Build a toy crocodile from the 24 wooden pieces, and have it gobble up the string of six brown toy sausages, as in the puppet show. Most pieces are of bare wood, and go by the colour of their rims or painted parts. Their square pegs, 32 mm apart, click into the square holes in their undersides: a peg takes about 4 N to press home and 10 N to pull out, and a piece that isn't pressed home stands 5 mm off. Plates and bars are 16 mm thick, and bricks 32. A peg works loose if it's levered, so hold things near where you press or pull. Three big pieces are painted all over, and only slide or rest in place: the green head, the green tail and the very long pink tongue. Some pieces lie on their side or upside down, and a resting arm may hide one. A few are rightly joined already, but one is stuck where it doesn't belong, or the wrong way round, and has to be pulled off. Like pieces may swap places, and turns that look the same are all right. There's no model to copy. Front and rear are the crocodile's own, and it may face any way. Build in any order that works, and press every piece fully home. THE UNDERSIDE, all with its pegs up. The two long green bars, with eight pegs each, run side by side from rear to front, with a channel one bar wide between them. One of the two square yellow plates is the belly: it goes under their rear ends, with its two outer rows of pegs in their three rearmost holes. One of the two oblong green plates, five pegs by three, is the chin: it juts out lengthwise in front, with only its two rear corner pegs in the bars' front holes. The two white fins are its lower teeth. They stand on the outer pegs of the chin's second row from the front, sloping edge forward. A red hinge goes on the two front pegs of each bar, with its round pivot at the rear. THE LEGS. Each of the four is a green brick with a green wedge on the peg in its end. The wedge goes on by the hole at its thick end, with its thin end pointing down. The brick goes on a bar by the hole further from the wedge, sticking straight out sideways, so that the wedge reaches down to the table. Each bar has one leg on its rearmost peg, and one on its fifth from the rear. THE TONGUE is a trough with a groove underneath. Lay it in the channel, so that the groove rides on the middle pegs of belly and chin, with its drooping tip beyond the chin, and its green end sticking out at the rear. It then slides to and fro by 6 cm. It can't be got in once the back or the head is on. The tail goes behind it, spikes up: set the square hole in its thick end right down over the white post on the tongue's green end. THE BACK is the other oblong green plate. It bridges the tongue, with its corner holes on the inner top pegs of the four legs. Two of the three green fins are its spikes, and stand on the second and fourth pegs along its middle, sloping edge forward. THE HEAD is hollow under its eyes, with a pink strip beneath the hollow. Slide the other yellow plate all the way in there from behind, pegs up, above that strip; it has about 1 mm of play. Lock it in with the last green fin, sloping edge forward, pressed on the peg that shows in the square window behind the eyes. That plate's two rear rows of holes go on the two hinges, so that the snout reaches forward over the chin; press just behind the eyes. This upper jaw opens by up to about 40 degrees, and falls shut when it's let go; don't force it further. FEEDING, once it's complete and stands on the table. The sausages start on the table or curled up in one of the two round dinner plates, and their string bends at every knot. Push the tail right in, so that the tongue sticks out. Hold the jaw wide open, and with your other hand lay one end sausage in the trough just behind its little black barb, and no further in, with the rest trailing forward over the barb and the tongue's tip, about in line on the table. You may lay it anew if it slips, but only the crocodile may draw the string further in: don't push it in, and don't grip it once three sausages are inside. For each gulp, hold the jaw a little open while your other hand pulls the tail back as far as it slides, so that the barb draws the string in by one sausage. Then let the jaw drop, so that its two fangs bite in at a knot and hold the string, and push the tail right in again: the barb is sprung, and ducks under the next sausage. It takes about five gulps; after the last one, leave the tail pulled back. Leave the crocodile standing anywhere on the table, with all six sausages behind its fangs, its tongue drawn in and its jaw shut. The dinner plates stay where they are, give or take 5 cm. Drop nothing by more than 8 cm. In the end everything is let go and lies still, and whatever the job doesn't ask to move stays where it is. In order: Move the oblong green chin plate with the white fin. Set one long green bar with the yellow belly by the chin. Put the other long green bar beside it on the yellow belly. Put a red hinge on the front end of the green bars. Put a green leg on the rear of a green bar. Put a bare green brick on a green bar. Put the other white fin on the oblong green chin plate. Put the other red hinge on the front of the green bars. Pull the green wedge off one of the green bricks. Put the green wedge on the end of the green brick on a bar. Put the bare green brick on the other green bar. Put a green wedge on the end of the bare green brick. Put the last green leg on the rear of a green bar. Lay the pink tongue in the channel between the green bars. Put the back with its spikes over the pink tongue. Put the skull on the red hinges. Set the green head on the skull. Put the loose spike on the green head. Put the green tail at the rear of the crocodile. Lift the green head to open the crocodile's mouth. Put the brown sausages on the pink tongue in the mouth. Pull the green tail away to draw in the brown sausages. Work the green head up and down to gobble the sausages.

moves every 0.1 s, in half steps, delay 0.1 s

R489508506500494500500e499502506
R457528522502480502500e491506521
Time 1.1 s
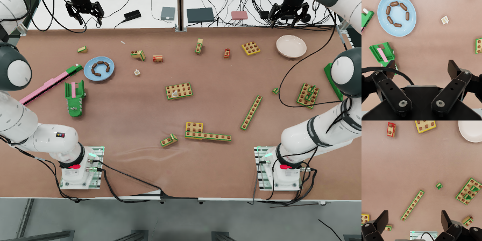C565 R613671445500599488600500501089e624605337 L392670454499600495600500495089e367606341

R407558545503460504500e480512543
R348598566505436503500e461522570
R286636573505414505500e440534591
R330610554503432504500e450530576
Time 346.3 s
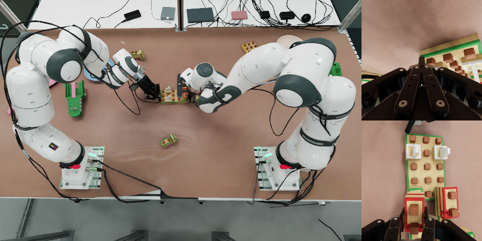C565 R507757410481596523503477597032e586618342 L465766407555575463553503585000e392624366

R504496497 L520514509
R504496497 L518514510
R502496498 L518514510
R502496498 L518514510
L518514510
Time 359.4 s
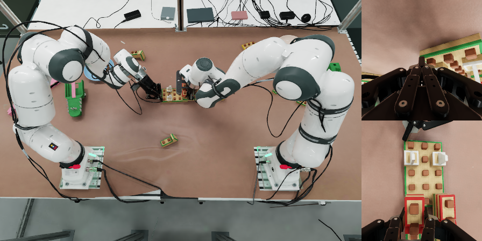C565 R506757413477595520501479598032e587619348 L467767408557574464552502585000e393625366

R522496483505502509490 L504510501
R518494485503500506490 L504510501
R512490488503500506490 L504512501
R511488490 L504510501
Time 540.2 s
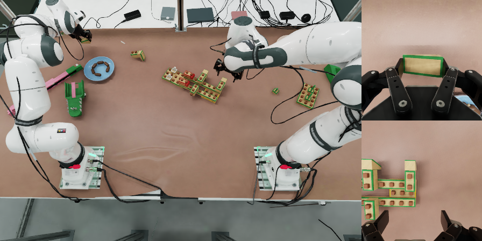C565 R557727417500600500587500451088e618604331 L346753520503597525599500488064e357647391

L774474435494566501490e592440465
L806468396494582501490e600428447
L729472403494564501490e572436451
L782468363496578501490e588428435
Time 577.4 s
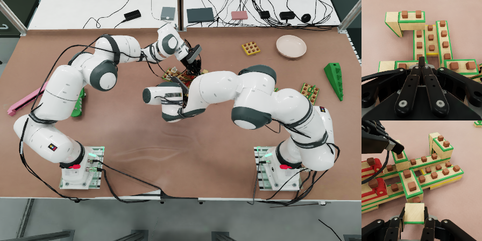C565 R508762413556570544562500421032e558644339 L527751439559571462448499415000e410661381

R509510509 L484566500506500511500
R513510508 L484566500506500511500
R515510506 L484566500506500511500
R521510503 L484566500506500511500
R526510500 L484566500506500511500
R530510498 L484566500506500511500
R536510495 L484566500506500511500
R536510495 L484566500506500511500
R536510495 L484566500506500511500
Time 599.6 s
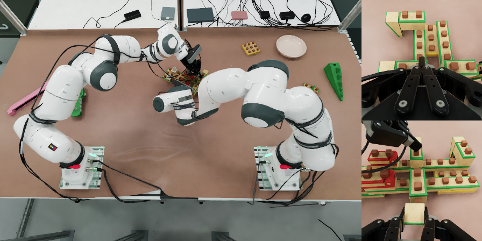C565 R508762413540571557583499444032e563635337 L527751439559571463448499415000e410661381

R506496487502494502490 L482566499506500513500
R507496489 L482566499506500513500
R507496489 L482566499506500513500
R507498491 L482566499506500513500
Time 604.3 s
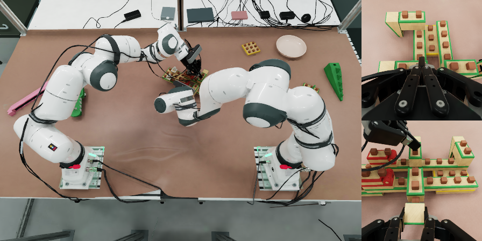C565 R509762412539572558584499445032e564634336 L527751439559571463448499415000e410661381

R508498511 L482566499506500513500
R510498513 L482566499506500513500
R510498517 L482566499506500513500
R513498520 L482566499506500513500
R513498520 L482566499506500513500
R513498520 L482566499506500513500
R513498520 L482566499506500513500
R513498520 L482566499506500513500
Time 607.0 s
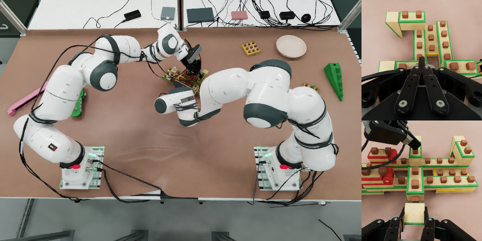C565 R509762412538572558584499446032e564633336 L527751439559571463448499415000e410661381

R503496506 L482566499506500513500
R503496504 L482566499506500513500
R503496504 L482566499506500513500
R501496504 L482566499506500513500
R501496504 L482566499506500513500
R500496502 L482566499506500513500
R500496500 L482566499506500513500
R500496500 L482566499506500513500
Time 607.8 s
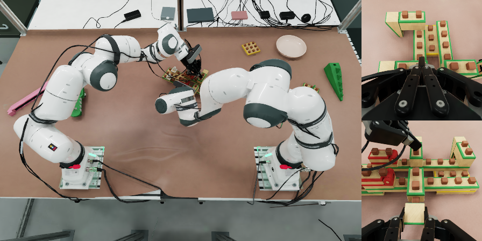C565 R509762412538572558585499447032e564633336 L527751439559571463448499415000e410661381

R500496500 L482566499506500513500
R502496498 L482566499506500513500
R502496498 L482566499506500513500
R502496498 L482566499506500513500
R502496498 L482566499506500513500
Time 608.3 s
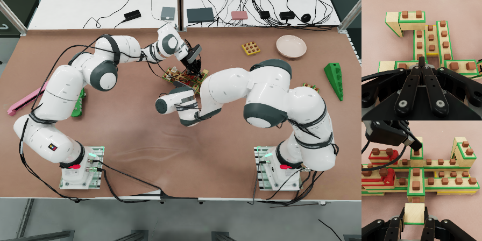C565 R509762412538572559585499447032e564633336 L527751439559571463448499415000e410661381

R500496498 L482566499506500513500
R500494498 L482566499506500513500
R500494498 L482566499506500513500
R500494498 L482566499506500513500
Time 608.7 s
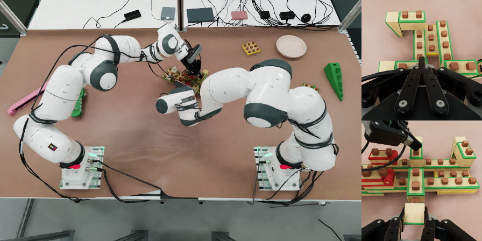C565 R509762412537572559585500447032e565633336 L527751439559571463448499415000e410661381

R500496498 L482566499506500513500
R500496498 L482566499506500513500
L482566499506500513500
L482566499506500513500
L482566499506500513500
L482566499506500513500
L482566499506500513500
R500500500 L482566499506500513500
R502500502 L482566499506500513500
R503500504 L482566499506500513500
R503500506 L482566499506500513500
R503500508 L482566499506500513500
R505498509 L482566499506500513500
R506500513502498500490 L482566499506500513500
R508500517 L482566499506500513500
R511500519502496500490 L482566499506500513500
R513500522 L482566499506500513500
R513498522 L482566499506500513500
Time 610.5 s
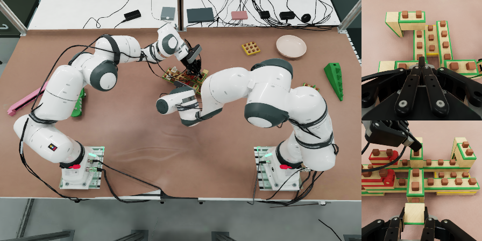C565 R509762412537572560585500448032e565633336 L527751439559571463448499415000e410661381

R511498523 L482566499506500513500
R508496517 L482566499506500513500
R506496513 L481566497506500513500
R506496513 L481566497506500513500
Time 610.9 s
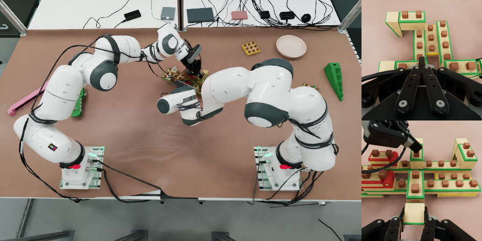C565 R510762413536571560586500448032e565633336 L527751439559571463448499415000e410661381

R506496513 L482566499506500513500
R506496513 L481566497506500513500
R506496513 L482566499506500513500
R506496513 L481566497506500513500
R506496513 L481566497506500513500
R506498513 L481566497506500513500
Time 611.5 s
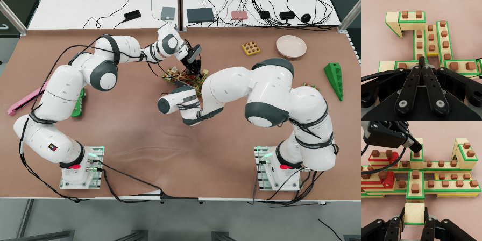C565 R510762413536572560586500448032e565632336 L527751439559571463448499415000e410662381

R506498513 L481566497506500513500
R510498517 L481566497506500513500
R515496522 L481566497506500513500
R518496528 L481566497506500513500
R523496531 L481566497506500513500
R527496537502504498490 L481566497506500513500
R530494540502506498490 L481566497504502514500
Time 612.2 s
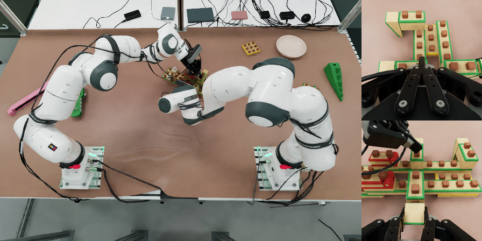C565 R511762414535572560586501449032e566632336 L527751439560571463448499415000e410662381

R528494538502506498490 L481566495504502514500
R527494537502498498490 L481566493504502514500
R527494535499490496490 L479566491504502514500
R529496530499486496490 L478566489504502514500
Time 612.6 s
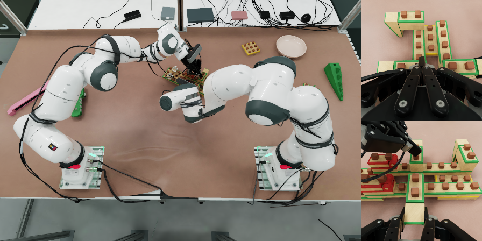C565 R512762417534572561586501449032e567631337 L527751440560571464448500414000e410662382

R529494530499500496490 L478566487504502514500
R531494534499512496490 L478566487504502514500
R527496533499510496490 L478566485502502514500
R522496529499504496490 L478566485502504514500
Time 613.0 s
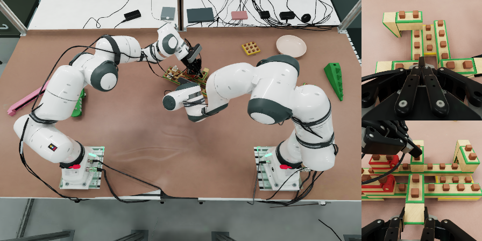C565 R513761418533572561587502451032e568630337 L528751441560571464449500414000e410662382

R522496525 L477566483502504514500
R522496525 L475566483502504514500
R522496525 L475566483502504514500
R522496525 L475566483502504514500
R522496525 L475566483502504514500
R522496525 L475566483502504514500
R522496525 L475564483502504514500
R522496525 L475566483502504514500
R510498513500502498490 L475566483502504514500
R500500500500500500490 L475566483502504514500
R500500500500500500514 L484540488501502510500
R500500500500500500514 L491516493501502506500
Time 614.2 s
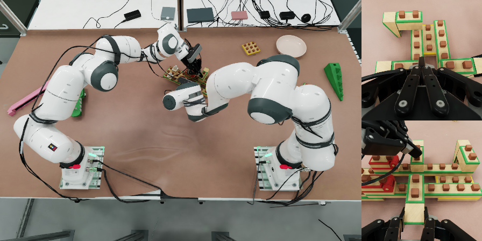C565 R513761418533572561587502451032e568630337 L528751441561571464449500414000e410662382

R497490492500500500514 L488488502501500504500
R492482485500500500509 L487460508500500500500
R484472474 L471440522500500500540
R483462466 L454424533500500500540
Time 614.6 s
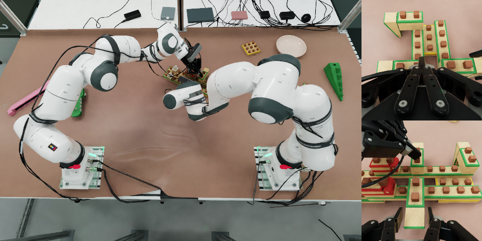C565 R513759419532572561587503451046e569629337 L527749442561571464449501414000e409661382

R482458460 L443420538500500502540
R483448454497500496540 L435426544501500504540
R483442452497500496540 L434436546501502504540
R483440452495500497540 L436448547501502506540
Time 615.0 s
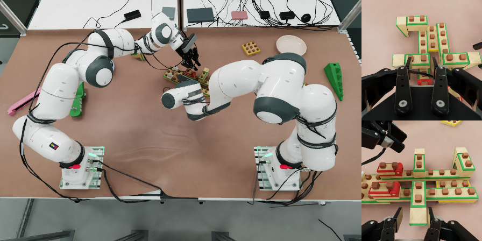C565 R511752417532571563587504451060e572626335 L520738450563569464449501414048e405658384

R488452455493500497528 L447466538501502506539
R492474461493500495516 L452474535503502508527
R495494466491500495500 L460480528503502510516
R497506468491500495500 L463484525503502510500
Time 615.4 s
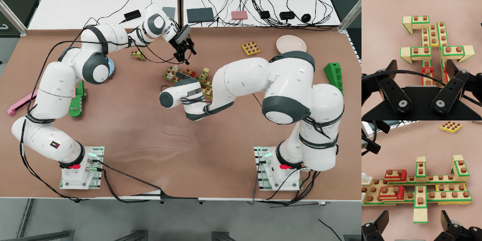C565 R510744415531570564587505451088e575623334 L513731457564568464449501414088e402658386

R496512470491500495500 L467488523503502510500
R494510471491500495500 L471494520503502510500
R492508471491500495500 L474500518503500510500
R492508475493502497500 L476504518504500512500
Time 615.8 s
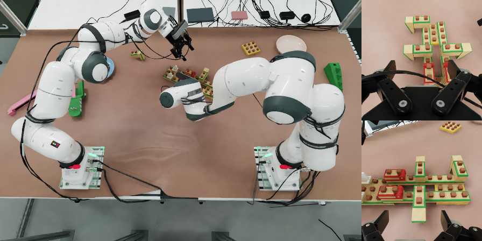C565 R511745413532571563587503452088e575622333 L510728460564568463449502414088e400658386

R494504483 L478506515504500512500
R493502493 L478506515504502512500
R494500501 L478504515504502512500
R495500505 L480508513504500512500
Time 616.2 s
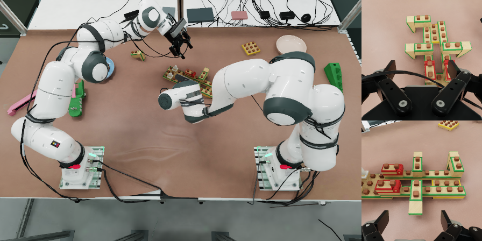C565 R510745410533572561587502451088e575622333 L508726461564567463449502414088e400658387

R497502507 L483510510504500512500
R499504504 L485514506504500512500
R499506504 L486514504504500512500
R499506504 L488514502504500512500
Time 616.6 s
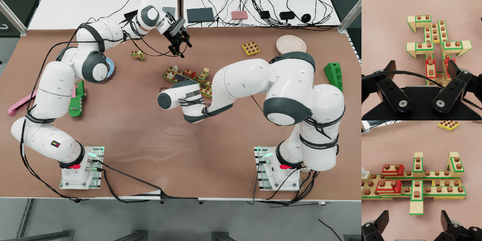C565 R510745411533572561587502451088e575622333 L508726462564567464449502414088e399659387

R499506504 L488514502504500512500
R499506504 L490512501502500512500
R499504504 L494508501501500508500
R499502504
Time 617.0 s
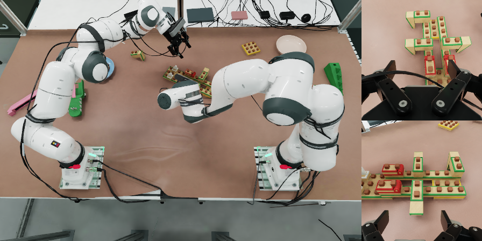C565 R510746411533572561587502451088e574623333 L506728463561570464448501414088e400659387

hold
hold
hold
hold
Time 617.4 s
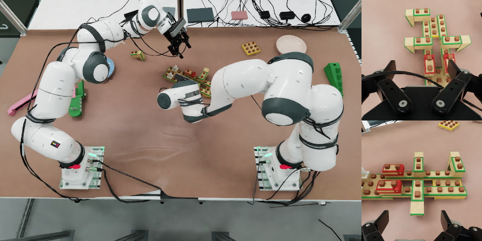C565 R510746411533572561587502451088e574623333 L506728463560571464448501414088e400659387

hold
hold
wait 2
L454520531505496509500e488494504
L335568604519486532500e458482514
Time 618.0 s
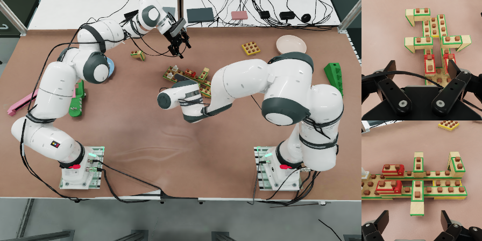C565 R510746411533572561587502451088e574623333 L505729463560572465448501414088e398659388

L173614684531476558500e419468526
L213592654525478545500e424466521
L304550586512486525500e443466512
L243552585517486536500e434450505
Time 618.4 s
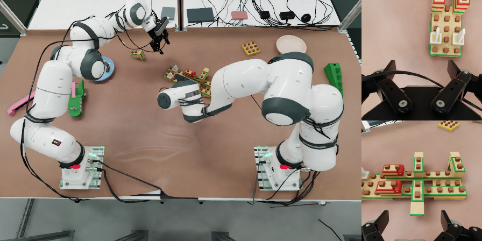C565 R510746411533572561587502451088e574623333 L464743488544588480459500409088e391659391

L169560587522486555500e429438498
L222542564519490546500e441438494
L262518534511490533500e444438492
L373500502504498516500e468446486
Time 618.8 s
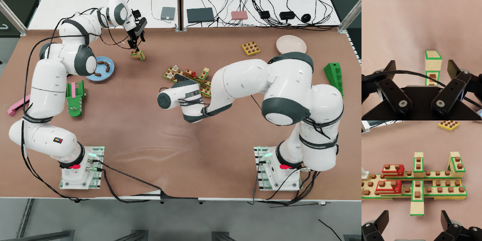C565 R510746411533572561587502451088e574623333 L422752503522597492466500406088e383657394

L445494486503502508500
L491494477503506504500
L503494477502506502500
L499496478502506500500
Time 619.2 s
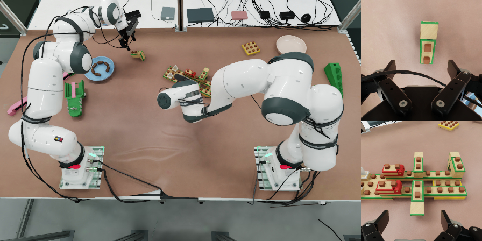C565 R510746411533572561587502451088e574623333 L416752503519598492467499406088e380655393

L493494481
L489496479
L488506475
L490516473
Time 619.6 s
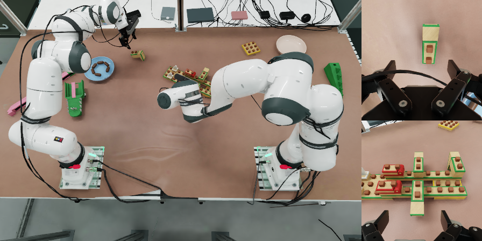C565 R510746411533572561587502451088e574623333 L416748503519598495465502406088e380652392

L493526479
L498526486
L501518494
L502506502
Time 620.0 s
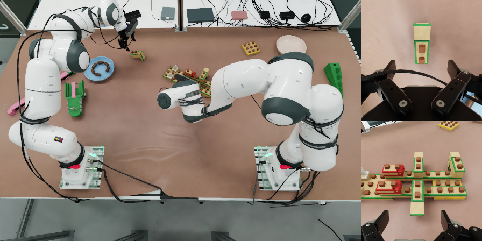C565 R510746411533572561587502451088e574623333 L415751500518598493465499406088e380650391

L505500505
L505496507
L505496507
L505496507
L505498507
L505498505
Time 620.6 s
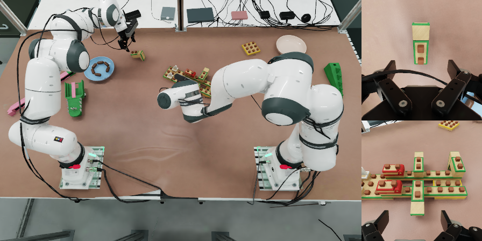C565 R510746411533572561587502451088e574623333 L415751500518598493465500406088e379650391

L505502503
L504504501
L504504501
L504504501
L504504499
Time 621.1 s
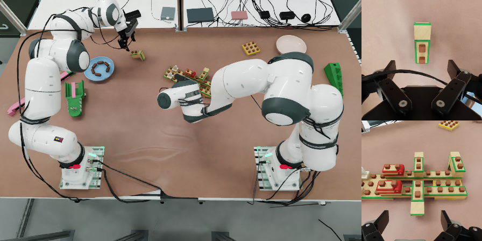C565 R510746411533572561587502451088e574623333 L415751501518598493465500406088e379651392

L504504499
hold
hold
hold
